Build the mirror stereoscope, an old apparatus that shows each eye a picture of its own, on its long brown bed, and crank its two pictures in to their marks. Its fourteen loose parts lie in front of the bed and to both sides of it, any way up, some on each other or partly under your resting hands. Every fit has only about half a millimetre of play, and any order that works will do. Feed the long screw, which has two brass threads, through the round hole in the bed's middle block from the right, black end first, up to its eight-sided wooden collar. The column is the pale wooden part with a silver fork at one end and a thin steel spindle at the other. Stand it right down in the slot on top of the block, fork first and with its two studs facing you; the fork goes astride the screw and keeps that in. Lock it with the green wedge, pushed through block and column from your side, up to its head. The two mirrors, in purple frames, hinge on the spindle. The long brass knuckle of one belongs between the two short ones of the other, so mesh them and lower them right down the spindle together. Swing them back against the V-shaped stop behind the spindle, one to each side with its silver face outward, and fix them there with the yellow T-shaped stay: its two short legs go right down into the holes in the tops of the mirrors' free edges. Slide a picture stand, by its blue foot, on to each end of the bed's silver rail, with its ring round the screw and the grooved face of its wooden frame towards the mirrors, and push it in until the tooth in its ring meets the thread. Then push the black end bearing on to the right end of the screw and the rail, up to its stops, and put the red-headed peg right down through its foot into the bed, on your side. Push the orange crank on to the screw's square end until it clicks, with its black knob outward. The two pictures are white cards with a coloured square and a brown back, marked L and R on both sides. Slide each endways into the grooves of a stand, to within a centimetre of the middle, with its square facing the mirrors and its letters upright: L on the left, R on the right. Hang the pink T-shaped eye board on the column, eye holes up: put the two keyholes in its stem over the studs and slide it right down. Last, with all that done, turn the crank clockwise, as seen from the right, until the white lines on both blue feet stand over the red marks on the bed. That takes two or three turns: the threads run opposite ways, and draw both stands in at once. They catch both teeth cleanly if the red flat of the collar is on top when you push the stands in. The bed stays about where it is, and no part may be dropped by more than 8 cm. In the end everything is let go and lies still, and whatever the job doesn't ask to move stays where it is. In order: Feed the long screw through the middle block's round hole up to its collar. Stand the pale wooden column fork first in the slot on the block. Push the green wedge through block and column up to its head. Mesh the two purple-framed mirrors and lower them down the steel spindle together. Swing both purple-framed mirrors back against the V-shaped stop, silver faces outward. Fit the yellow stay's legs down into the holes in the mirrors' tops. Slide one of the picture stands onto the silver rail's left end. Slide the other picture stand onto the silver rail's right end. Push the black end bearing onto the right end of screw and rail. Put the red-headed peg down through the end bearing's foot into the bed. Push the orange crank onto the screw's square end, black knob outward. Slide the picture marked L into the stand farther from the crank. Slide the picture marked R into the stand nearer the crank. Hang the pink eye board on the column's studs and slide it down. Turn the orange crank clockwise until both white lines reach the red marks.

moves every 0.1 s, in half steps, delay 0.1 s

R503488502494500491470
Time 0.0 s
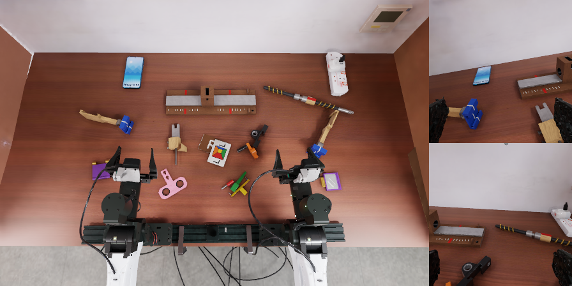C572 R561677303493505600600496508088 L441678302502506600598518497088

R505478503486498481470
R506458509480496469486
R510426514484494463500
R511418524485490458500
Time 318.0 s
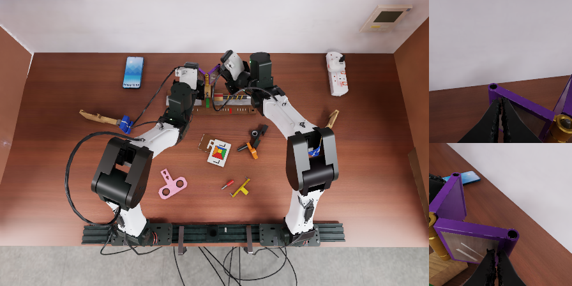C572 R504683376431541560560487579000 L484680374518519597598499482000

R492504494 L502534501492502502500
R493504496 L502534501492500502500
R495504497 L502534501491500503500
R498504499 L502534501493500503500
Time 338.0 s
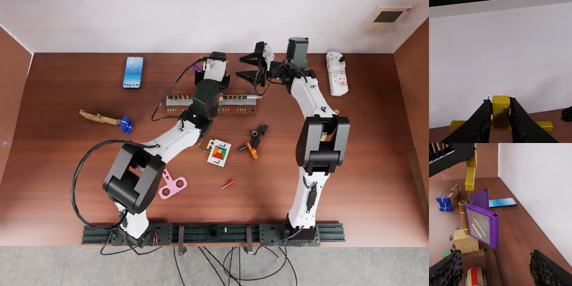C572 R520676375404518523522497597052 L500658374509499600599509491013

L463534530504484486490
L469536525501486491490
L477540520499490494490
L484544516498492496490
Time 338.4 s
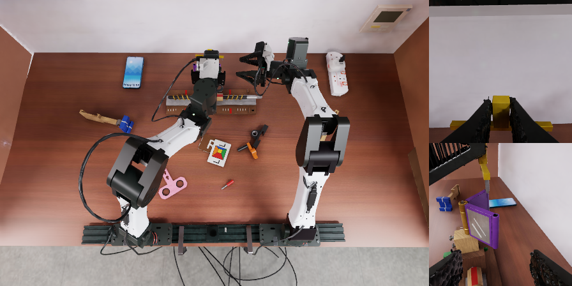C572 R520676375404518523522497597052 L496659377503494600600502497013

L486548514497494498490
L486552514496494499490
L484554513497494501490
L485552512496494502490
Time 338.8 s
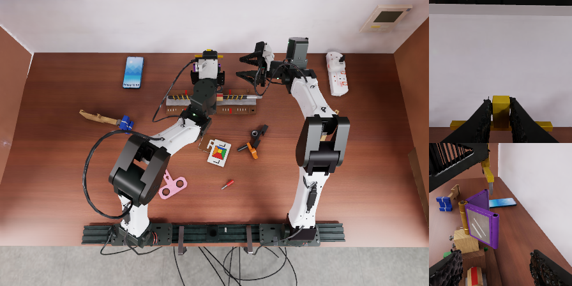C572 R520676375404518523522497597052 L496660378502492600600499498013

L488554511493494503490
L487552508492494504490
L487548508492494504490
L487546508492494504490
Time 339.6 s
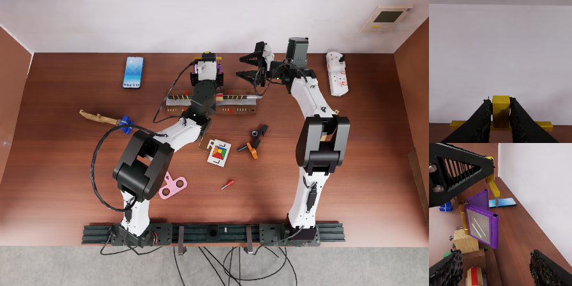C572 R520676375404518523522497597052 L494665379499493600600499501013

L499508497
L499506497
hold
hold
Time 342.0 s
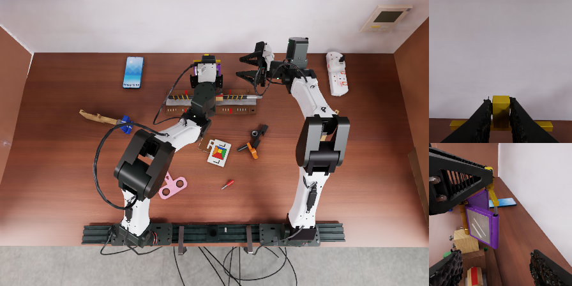C572 R520676375404518523522497597052 L494668379499495600600500501013

L506500499
L507498497
L507498497
L505498496
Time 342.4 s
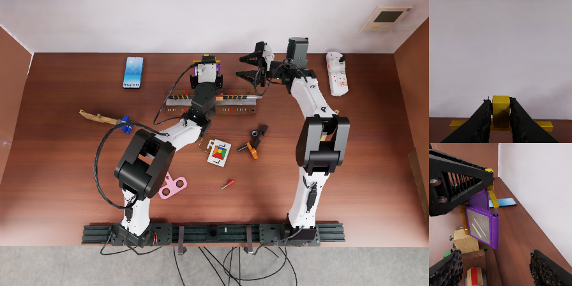C572 R520676375404518523522497597052 L493668379498495600600500502013

L502498497
L499498497
L499496497
L499494497
L501494498
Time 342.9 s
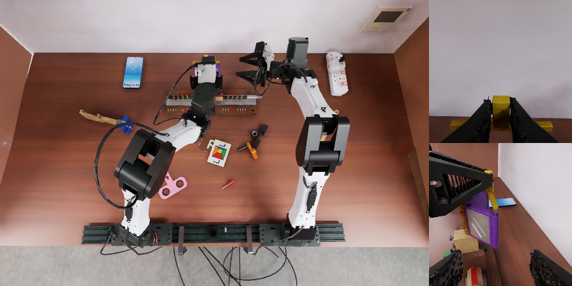C572 R520676375404518523522497597052 L493669379498496600600501502013

L503496499
L502496501
L503496502
L503496502
L506496502
L508494498
L507492497
L507490497
L506492499
L506494499
L506496499
L506500499
L506502499
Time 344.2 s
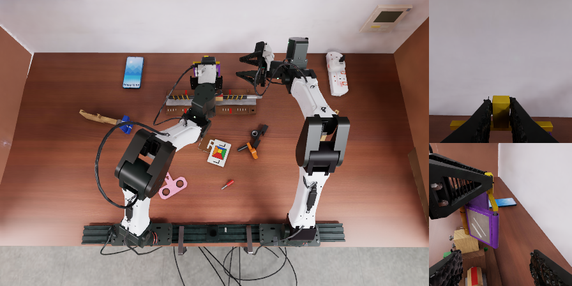C572 R520676375404518523522497597052 L493670379498496600600501502013

L506502499501502498490
L504502498
L504502498
L507504497
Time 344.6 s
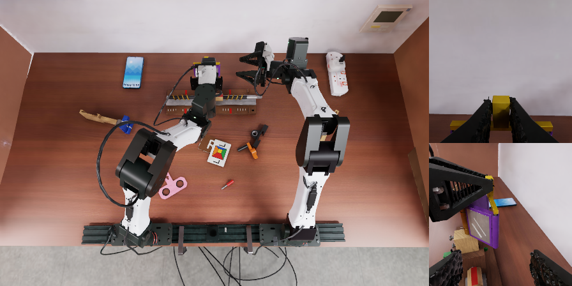C572 R520676375404518523522497597052 L493671379498497600600501502013

L507504497501502498490
L507508497
L506514499498502499490
L506520499
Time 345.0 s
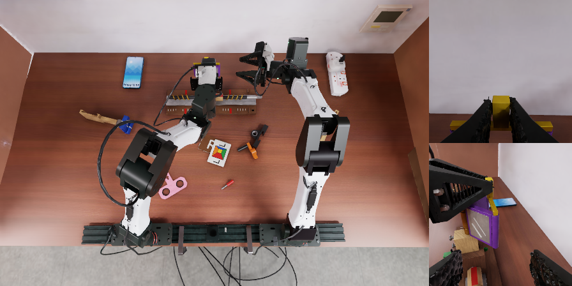C572 R520676375404518523522497597052 L493671379498497600600501502013

L506522499
L507528497
L505536496494502501490
L504542498491502503490
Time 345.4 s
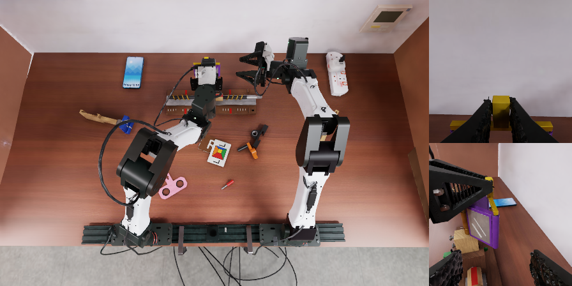C572 R520676375404518523522497597052 L493671379498495600600500502013

L504546498491502503490
L507550497488502504490
L500500500500500500490
hold
hold
hold
hold
hold
L500500500
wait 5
L499506502498500499490
L501510503494502498490
L503514502493502500490
L506518502493502503490
L506522502492502504490
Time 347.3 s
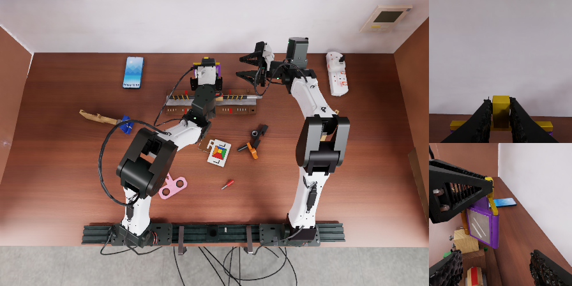C572 R520676375404518523522497597052 L493671379498496600600500502013

L508524503491500506490
L507528500494502506490
L507534497496502507490
L506542494496502507490
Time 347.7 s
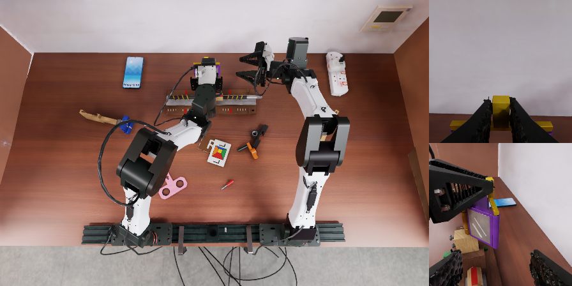C572 R520676375404518523522497597052 L493671379498496600600500502013

L507544493496502507490
L502542494495502504490
L495540497494500501490
L494540501490500501490
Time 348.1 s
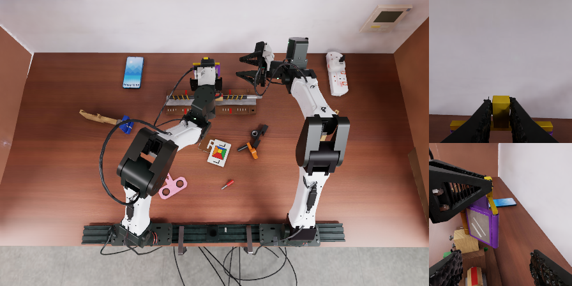C572 R520676375404518523522497597052 L493671379498494600600499502013

L495540504486502500490
L501540506483502503490
L507538504484502506490
L509540501489502509490
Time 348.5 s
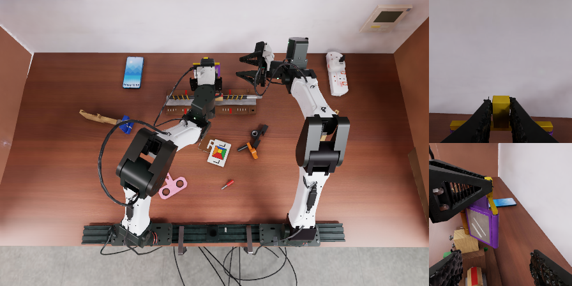C572 R520676375404518523522497597052 L493671379498496600600498502013

L508540498493502510490
L505540496494500508490
L501542496496500507490
L499542497494500506490
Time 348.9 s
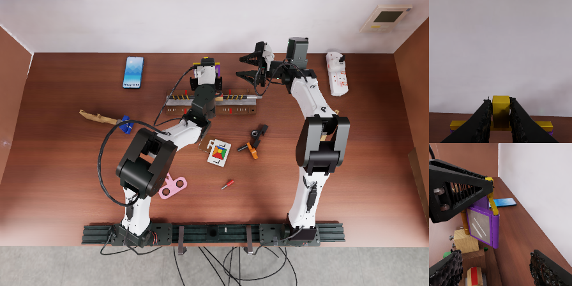C572 R520676375404518523522497597052 L493671379498496600600499502013

L502542501491502506490
L503540499491502506490
L503540499491502506490
L502540501491500506490
L502540501491500506490
L502540501491500506490
L502540501491500506490
L502540501491502506490
L503540499491502506490
L502534501492500504490
L502528501494500506490
L500522500495500504490
L500516500496500502490
L500510500
L500504500499500502490
L500498500500500500490
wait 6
L500496500
L500494500
L500490500
L500488500
L502486501
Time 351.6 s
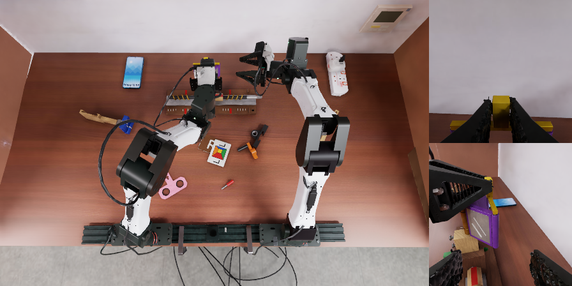C572 R520676375404518523522497597052 L493671379498496600600498502013

L502484501
L503482499
L501480498
L501478498
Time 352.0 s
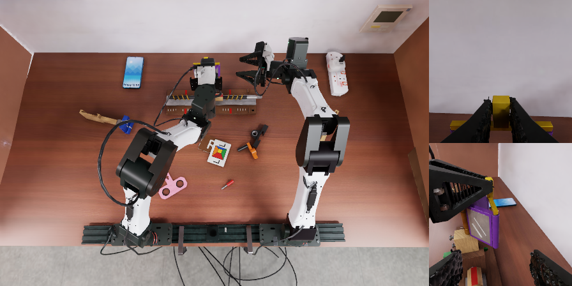C572 R520676375404518523522497597052 L493671379498496600600499502013

L501476498
L503474499
L503474499
L501480498
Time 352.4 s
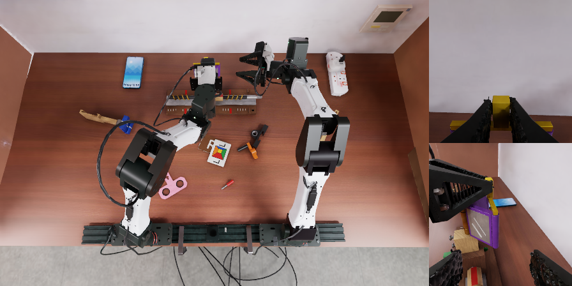C572 R520676375404518523522497597052 L493671379498497600600499502013

L500494500501500498490
L500502500
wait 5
L500502500500500500528
L500502500500500500528
L500500500500500500520
L500492500
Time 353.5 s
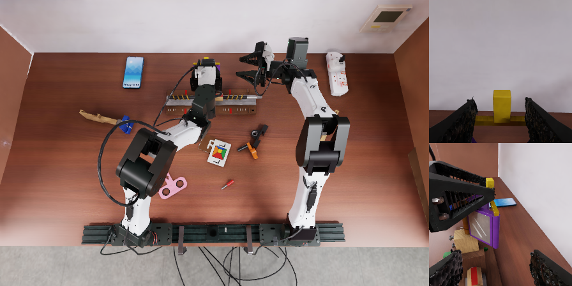C572 R520676375404518523522497597052 L493673379498499600600500502039

L500492500
L500492500
L503488478
L506484458504500498500
L503482459
L503480456
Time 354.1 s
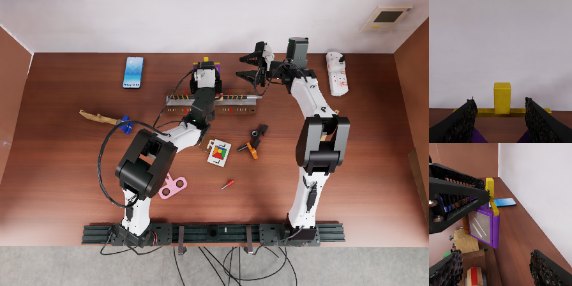C572 R520676375404518523522497597052 L493674376498499600600500502039

L500474457
L501472455
L501466462506498499500
L499462468508498498500
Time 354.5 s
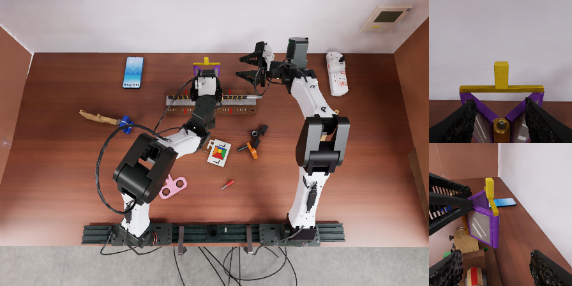C572 R520676375404518523522497597052 L493677371498501600600501502039

L503452471511500495500
L503446471511500495500
L504446472511500495500
L504446472512500493500
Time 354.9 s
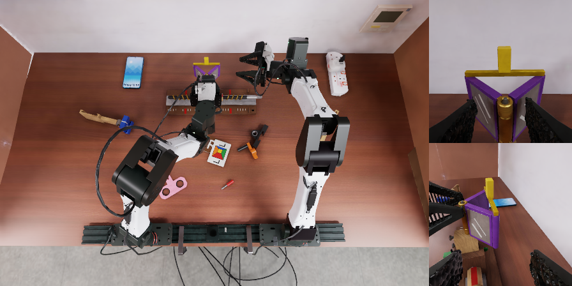C572 R520676375404518523522497597052 L493679367497502600600502503039

L504448476512502493500
L505450482512502493500
L504448486511502495500
L506446487511500495500
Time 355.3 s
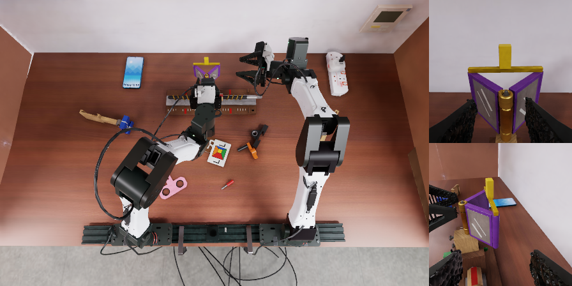C572 R520676375404518523522497597052 L492679365497502600600502503039

L506446487511502495500
L505448489511502495500
L504456491508500496500
L503476495
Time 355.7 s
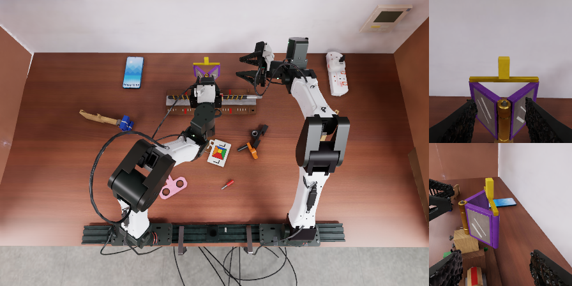C572 R520676375404518523522497597052 L493674364498499600600500502039

L503492499
hold
hold
hold
R526488491495510497500 L491498506493500496521
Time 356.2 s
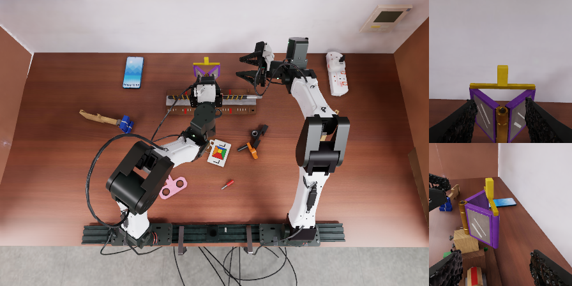C572 R520676375404518523522497597052 L493672364498498600600499502039

R551476481490520493500 L482498509487500491521
R563468475487526491500 L476486511487500484511
R574446465491532489500 L469472506487498477500
R573438452492532487500 L464470503482496473500
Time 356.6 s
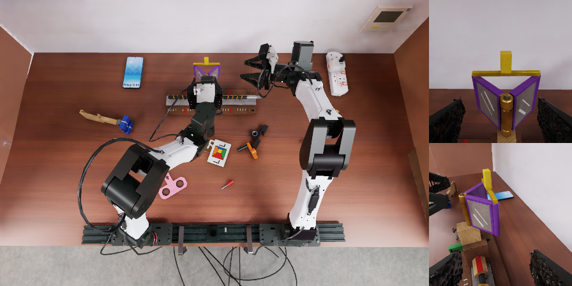C572 R526676373407523529530502595052 L492676363497509600600501503060

R563446449491530489500 L468468501483496472500
R558458442492528487500 L465468491482492469500
R556470434490528486500 L459478482478490468500
R547480445492522487500 L462482484484490470500
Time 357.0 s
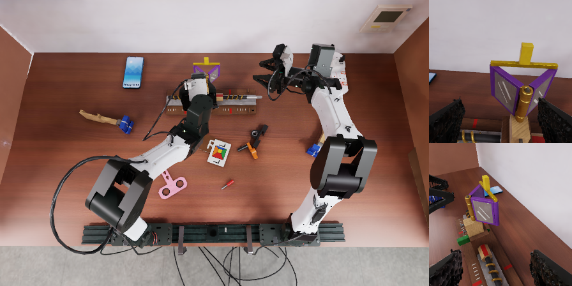C572 R535668365414530540543504590052 L486676360494526596600497507061

R548482443493524488500 L463484483487488472500
R552492434492526487500 L463496473481488478500
R556498424487528487500 L458504465477486480500
R557496422488530485500 L453500476480482479500
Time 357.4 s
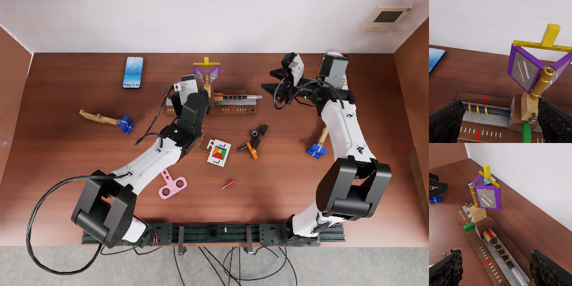C572 R542666355421537548554506584052 L480677353491541591599493513061

R552502422488530485500 L450500488481480478500
R551510421487528487500 L450502495481480478500
R549518420484528487500 L450502510481480478500
R546526417484528487500 L448500523483480479500
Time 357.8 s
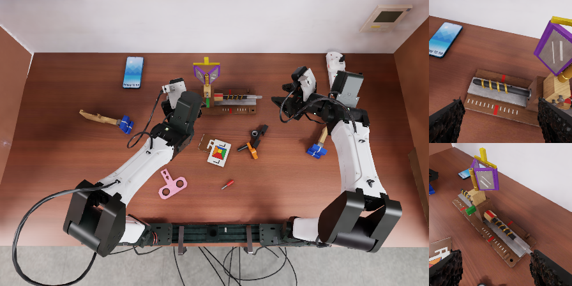C572 R550666343431546556566507575052 L471681348485555582597492523061

R543528418486528488500 L449502533482480481500
R538532417486528488500 L447518539479480481500
R536538418484528487500 L446536545475480483500
R533542419483526489500 L443544546473480482500
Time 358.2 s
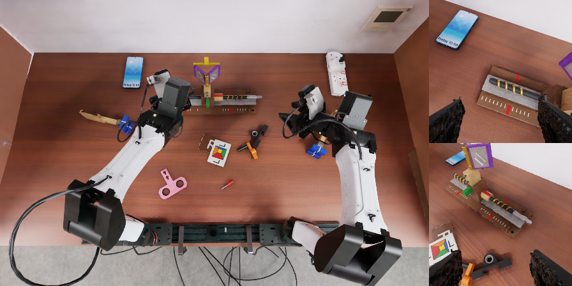C572 R556669330442554561575507565052 L462679351480565574593489534061

R532542427485524490500 L437544544475478481500
R528542432485522490500 L432542541473476479500
R522538445488518492500 L442538536477478480500
R516528465491512496500 L440540532478478478500
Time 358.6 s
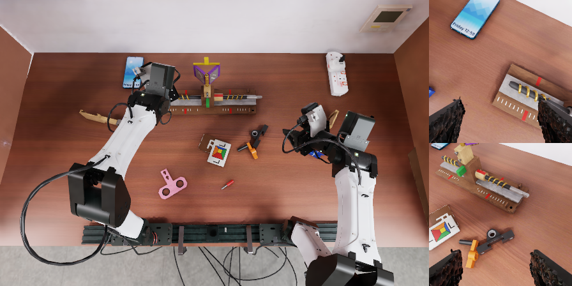C572 R560674319452561563582507556052 L451684356477576560588491546061

R511520481494508498500 L435544526477476477500
R506516487494506501500 L440542522480478479500
R503516488494504501500 L436544517478476478500
R503514488494504501500 L432546512475474476500
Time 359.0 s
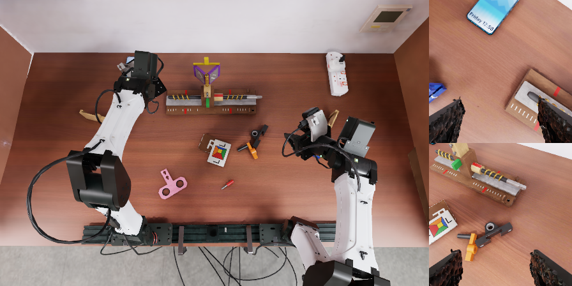C572 R561675317454562563584506554052 L440688358477585548582490557061

R503512488494504501500 L442540514481476478500
R502510489 L436542510481474478500
R500504493 L434544502478472476500
R501502496 L445540504483476479500
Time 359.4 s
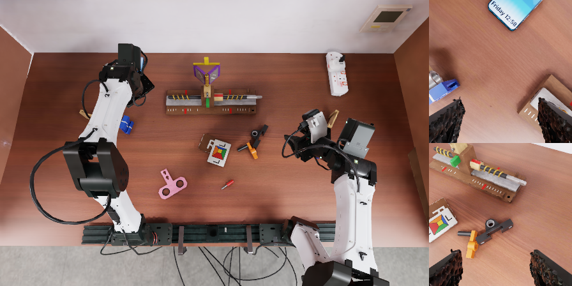C572 R561677316455564563585508553052 L430692358480592534574491567061

L438544499482472476500
L435546493479470474500
L446540498484474477500
L441542492482470476500
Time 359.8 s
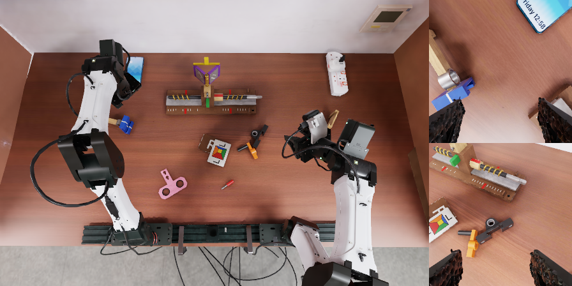C572 R561677316455564563585508552052 L420695356485596522564492576061

L439544483480468472500
L452538492487472477500
L445542485485470476500
L450540478482468473500
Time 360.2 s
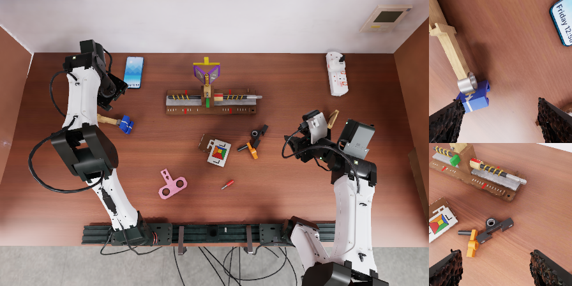C572 R561677315455564563585508552052 L411698353492599512553494585061

L460538485487472477500
L457540486488472478500
L465536481487474479500
L468534483487476479500
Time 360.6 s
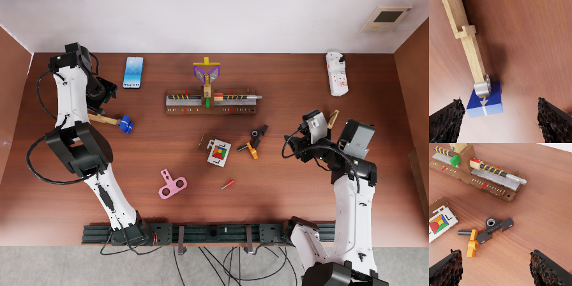C572 R561677315455564563585508552052 L404699349501600505542495591061

L470534484489478481500
L477532492491482484500
L481532492493482486500
L484530492492484487500
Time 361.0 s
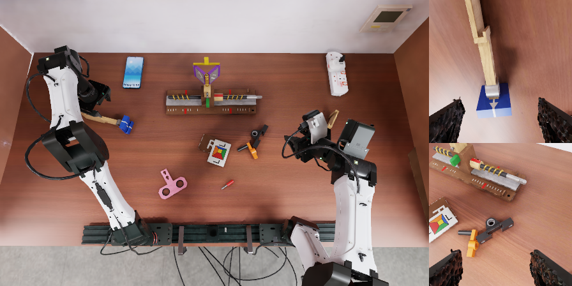C572 R561677315455564563585508552052 L400700347507600501535497594061

L482532488492482487500
L479532488492482487500
L479532488490482486500
L482532491492484487500
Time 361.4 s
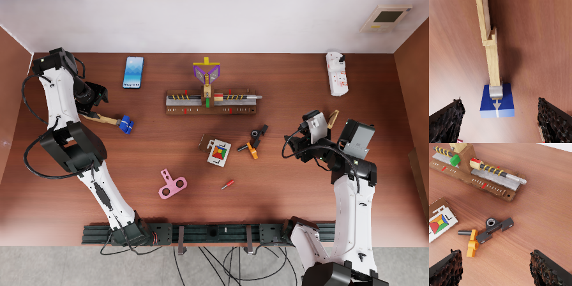C572 R561677315455564563585508552052 L398701345510599500531497595061

L488532497494488491500
L492528497494490491500
L494528498494490494500
L494528498494490494500
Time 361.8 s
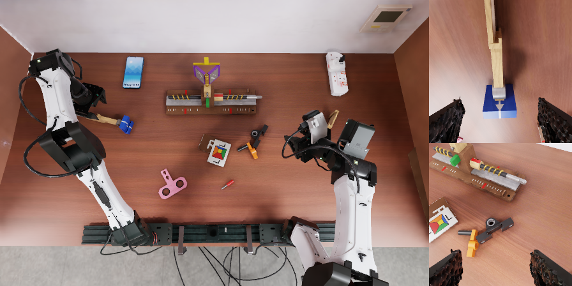C572 R561677315455564563585508552052 L397701344512599499529498596061

L494530498494490494500
L495526497494492494500
L494516498496494495500
L497504501
